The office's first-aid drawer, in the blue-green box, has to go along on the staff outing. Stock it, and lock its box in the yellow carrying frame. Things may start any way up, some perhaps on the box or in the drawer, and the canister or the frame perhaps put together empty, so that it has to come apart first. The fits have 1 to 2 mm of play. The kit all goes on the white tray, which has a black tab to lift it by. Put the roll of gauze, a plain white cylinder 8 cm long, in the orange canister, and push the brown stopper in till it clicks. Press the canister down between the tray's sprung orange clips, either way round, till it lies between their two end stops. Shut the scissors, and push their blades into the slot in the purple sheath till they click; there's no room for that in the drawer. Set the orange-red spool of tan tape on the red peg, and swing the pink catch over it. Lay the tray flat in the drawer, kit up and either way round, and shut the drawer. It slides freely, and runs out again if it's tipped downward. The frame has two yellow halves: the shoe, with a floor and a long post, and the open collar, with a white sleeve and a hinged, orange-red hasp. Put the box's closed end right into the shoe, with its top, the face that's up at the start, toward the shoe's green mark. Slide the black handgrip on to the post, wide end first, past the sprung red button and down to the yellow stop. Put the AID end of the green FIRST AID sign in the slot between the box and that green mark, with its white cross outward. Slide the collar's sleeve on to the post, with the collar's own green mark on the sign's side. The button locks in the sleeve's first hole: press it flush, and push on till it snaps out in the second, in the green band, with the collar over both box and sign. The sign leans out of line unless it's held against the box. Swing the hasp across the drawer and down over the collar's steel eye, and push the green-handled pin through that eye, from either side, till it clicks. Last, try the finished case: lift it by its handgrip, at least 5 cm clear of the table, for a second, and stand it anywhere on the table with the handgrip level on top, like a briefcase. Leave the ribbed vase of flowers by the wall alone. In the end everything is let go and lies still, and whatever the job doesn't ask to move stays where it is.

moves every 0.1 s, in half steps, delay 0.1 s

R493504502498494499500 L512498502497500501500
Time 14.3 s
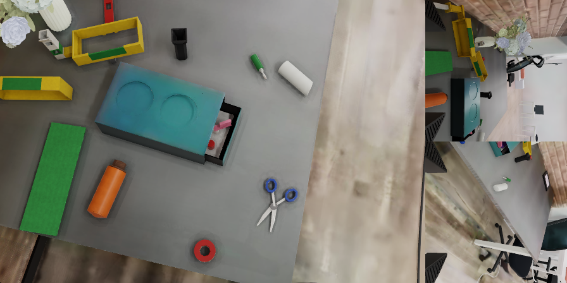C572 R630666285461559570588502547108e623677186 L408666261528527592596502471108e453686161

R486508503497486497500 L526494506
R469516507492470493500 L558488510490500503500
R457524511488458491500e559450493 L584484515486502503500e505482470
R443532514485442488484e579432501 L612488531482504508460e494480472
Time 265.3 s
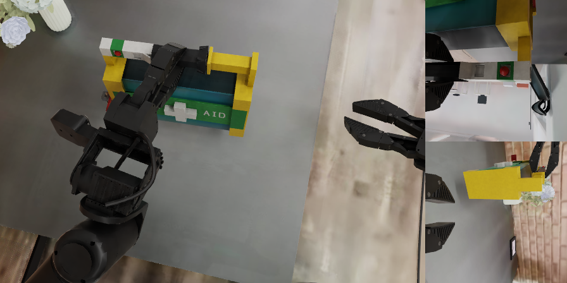C572 R564680324423537552556499583029e658617226 L486653341540524589504403524028e419675219

L502470501509500499490
L503470499509500499490
L502470501509500499490
L503472499507500498490
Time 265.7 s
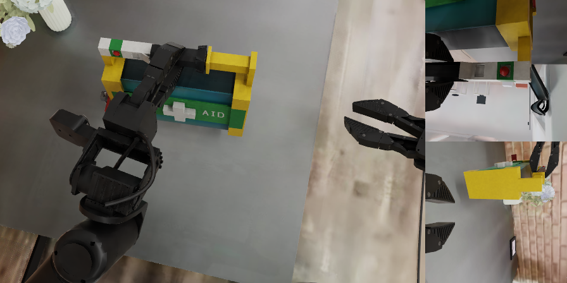C572 R564680324423537552556499583029e658617226 L485653341539524589504403524028e419675219

L503472499507500498490
L503484499507500498490
L504496500509502499490
L503524499506502500490
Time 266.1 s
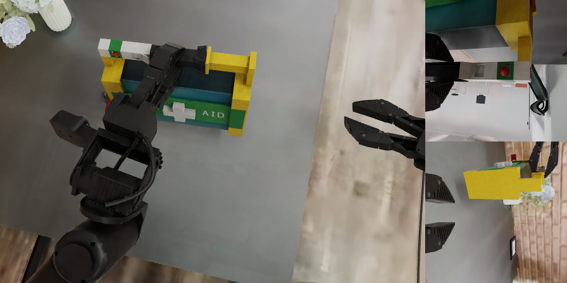C572 R564680324423537552556499583029e658617226 L485654341540523589504403524028e419676218

L500546500
L500546500
L502534501507500498490e483486489
L501520503507500498490e479482498
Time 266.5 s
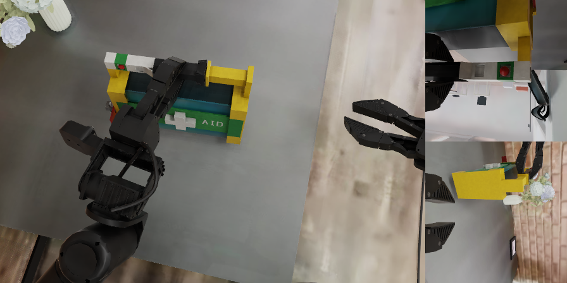C572 R564680324423537552556499583029e658617226 L485665341540523589504403524028e418676214

L504514501
L506502502507500498490
L504502501509500499490
L504504500506502500490e488486504
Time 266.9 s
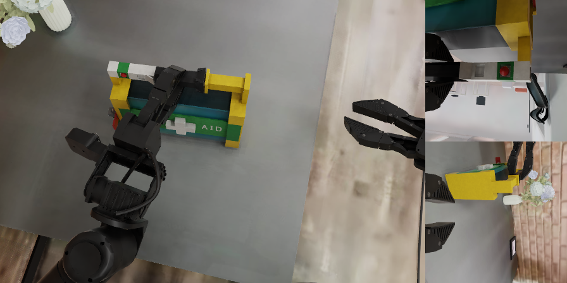C572 R564680324423537552556499583029e658617226 L484673341539523589504403524028e416675213

L506504500e484482507
L506508500
L507516498
L505516498
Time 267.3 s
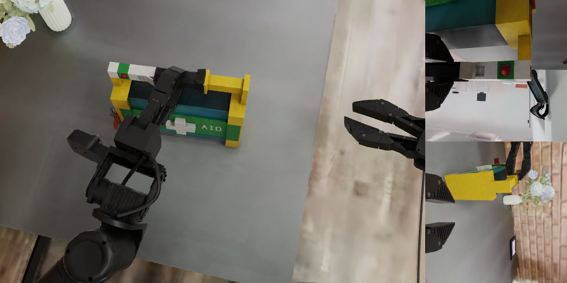C572 R564680324423537552556499583029e658617226 L484673342540520590504402520028e414673213

L506514496
L506514496
L506514496
L506514496
L506514496
L506514496
L506512496
L503506499498500499514
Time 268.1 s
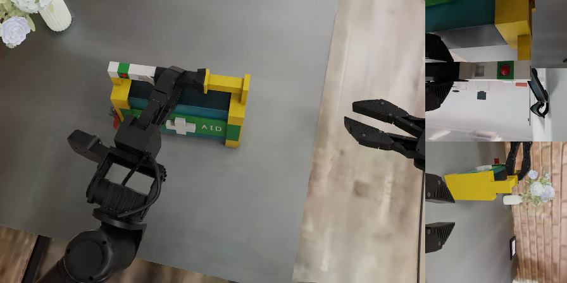C572 R564680324423537552556499583029e658617226 L484673342540519590504402519028e414673213

L500500500498500499511
L500500500498500499512
L500496500500500500506e494492504
L500494500e494492504
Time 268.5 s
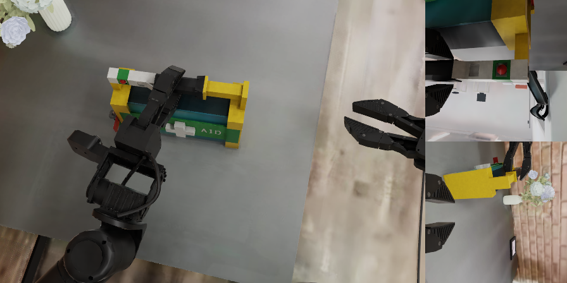C572 R564680324423537552556499583029e658617226 L484674342539521590504402521039e414673213

L505494498
L507496498
L505496498
L500494489501502498505
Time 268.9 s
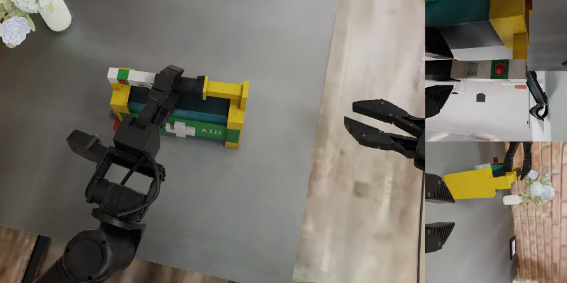C572 R564680324423537552556499583029e658617226 L484674342539521590504402521041e413672213

L496492481501502498505
L490490466502500501518
L484486453502500501516e458454475
L480478441501502498512e443428471
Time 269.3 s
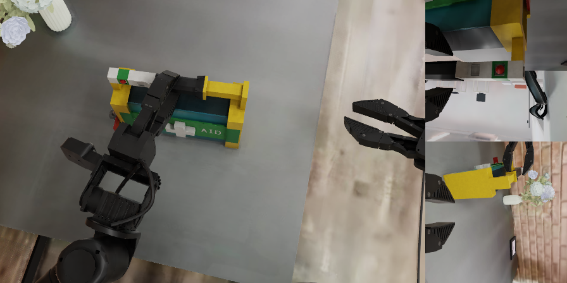C572 R564680324423537552556499583029e658617226 L481673337539521590504402521052e409668209

L479470432500502500505
L481462433
L483458438
L490466455e462404492
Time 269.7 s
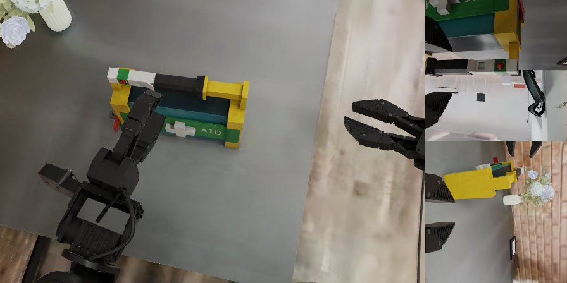C572 R564680324423537552556499583029e658617226 L476668325539521590504402521060e399653203

L496478471e473420503
L501486487
L506494496
L505498498
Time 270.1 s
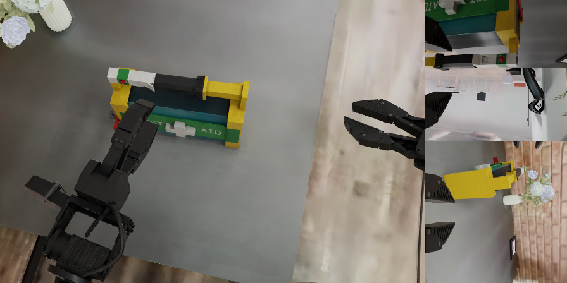C572 R564680324423537552556499583029e658617226 L474664320539521590504402521060e394640202

L503498497
L503496497
L505498498
L504498500
L504498500
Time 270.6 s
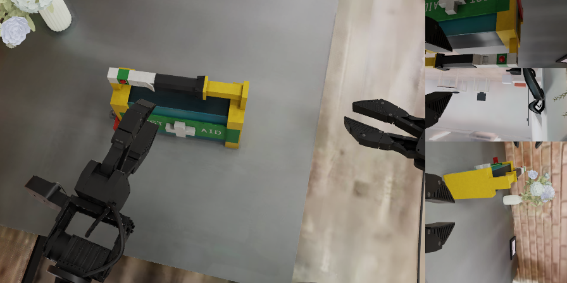C572 R564680324423537552556499583029e658617226 L474664320539521590504402521060e394640202

L503498499
L503498499
L503498499
L503498499
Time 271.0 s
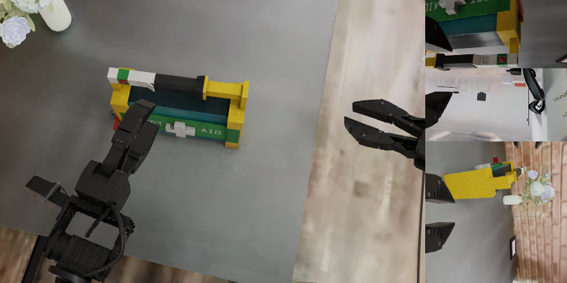C572 R564680324423537552556499583029e658617226 L474664320539521590504402521060e394640202

L503498499
L503498499
L503498499
hold
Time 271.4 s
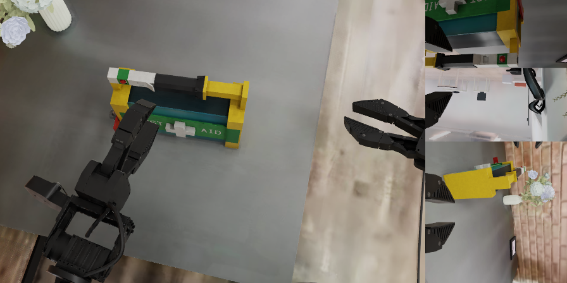C572 R564680324423537552556499583029e658617226 L474664320539521590504402521060e394640202

hold
hold
hold
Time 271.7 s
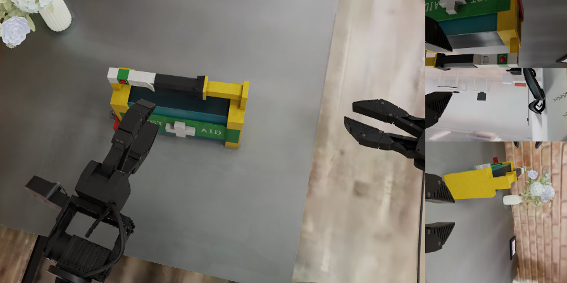C572 R564680324423537552556499583029e658617226 L474664320540521590504402521060e394640202

hold
hold
hold
hold
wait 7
done
